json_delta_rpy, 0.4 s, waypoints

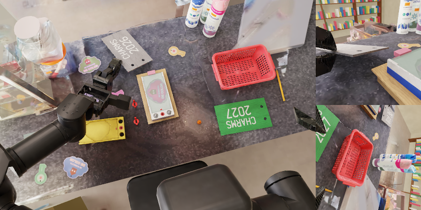R 269 -447 194, 77 30 -57, 37 -93 1, 95. L 605 104 57, 73 -51 -46, -37 27 -89, 6. Camera 166 54 931, 25 -6 -97, -25 -97 0

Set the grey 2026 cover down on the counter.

{"left": {"position": {"x": -2.9, "y": 1.5, "z": -34.1}, "rotation": {"roll": 0.4, "pitch": 1.1, "yaw": 0.0}, "grip": 0.00}}
